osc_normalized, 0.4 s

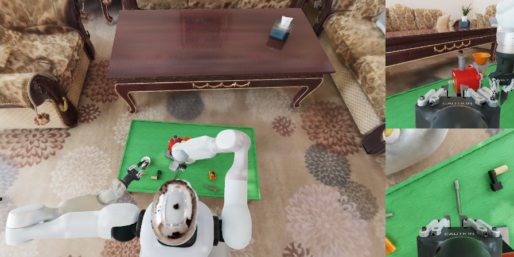R 384 57 303, 0 5 -100, 44 90 4, 19. L 360 252 453, 83 -48 -27, -51 -86 -4, 25. Camera -85 -34 1651, 51 2 -86, 8 -100 2

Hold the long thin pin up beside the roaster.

[-0.027, 0.070, -0.070, -0.030, 0.031, 0.086, 0.60, -0.001, 0.001, 0.000, 0.000, 0.000, 0.000, 0.49]
